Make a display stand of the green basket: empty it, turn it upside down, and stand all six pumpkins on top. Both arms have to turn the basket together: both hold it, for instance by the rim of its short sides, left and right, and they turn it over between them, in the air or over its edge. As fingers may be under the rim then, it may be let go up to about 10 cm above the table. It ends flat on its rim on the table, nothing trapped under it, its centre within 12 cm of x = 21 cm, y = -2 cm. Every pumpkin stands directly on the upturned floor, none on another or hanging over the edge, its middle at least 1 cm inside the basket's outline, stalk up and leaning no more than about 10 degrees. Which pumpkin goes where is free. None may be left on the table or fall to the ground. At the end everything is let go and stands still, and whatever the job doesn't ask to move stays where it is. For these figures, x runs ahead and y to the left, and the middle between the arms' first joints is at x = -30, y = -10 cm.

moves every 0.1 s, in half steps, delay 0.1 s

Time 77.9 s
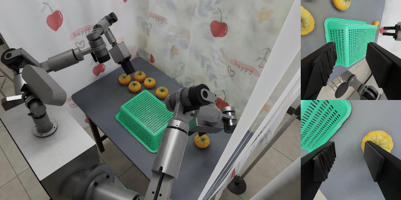C550 R560739397479595523598518512047e522627357 L474714484548571449550430449046e441638455

R554480516499468469500e499484496
R521492507500488489500e499494499
hold
hold
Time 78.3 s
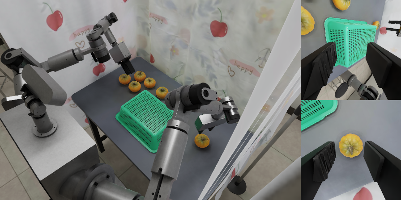C550 R570736400494598520595499532047e522624356 L474714484548571449550430449046e441638455

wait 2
R500510497500496500491
R503522494500492500491
R503526494500492500495
R501526493500492500500
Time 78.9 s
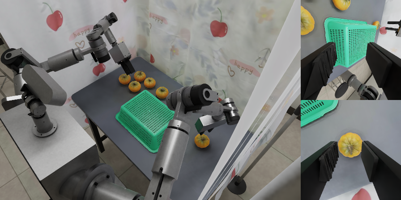C550 R570738399493598520593499536037e523625356 L474714484548571449550430449046e441638455

R501526493500492500500
R504526493500492500500
R503526494500492500500
R501528496500492500500
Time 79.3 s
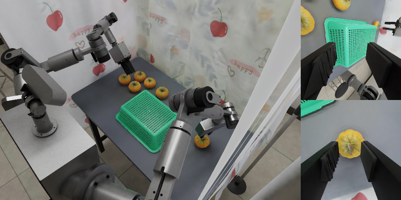C550 R571744398492598520591499542035e526628357 L474714484548571449550430449046e441638455

R500528497499490501500
R500526497499490501500
R500528497
R501528499
